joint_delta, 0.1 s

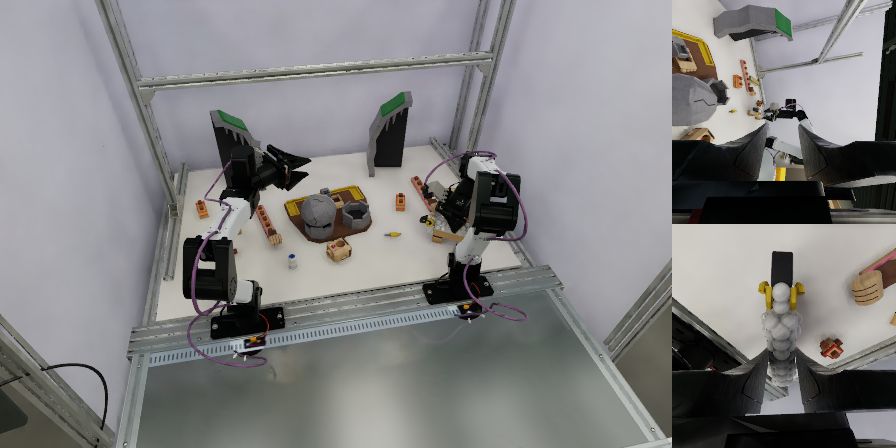R joints -18 70 48 -62 -15 -76, 191 -358 84, 18 23 -96, 85 -53 3, 38. L joints -15 56 44 8 38 -77, 269 99 315, 61 -79 -7, -11 -17 98, 47. Camera -687 178 999, 72 -13 -69, -18 -98 0

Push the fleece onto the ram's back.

R500500500500500501462 L500500500500500500501
